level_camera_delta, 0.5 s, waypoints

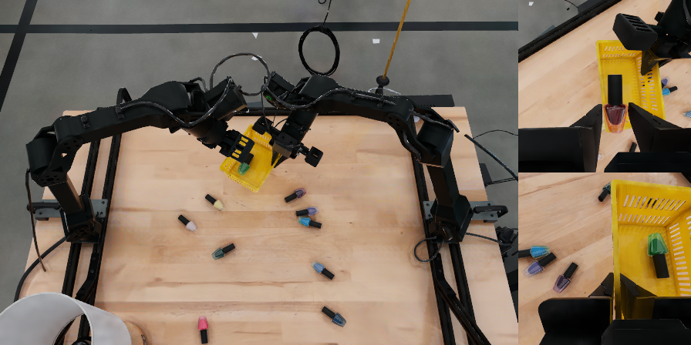R 31 923 446, -41 81 -41, -85 -17 51, 2. L -81 832 450, 32 93 17, 79 -17 -59, 26. Camera 1034, -1 91 41, 100 1 0

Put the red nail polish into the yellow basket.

R500500500500500500498 L562542474500500500474
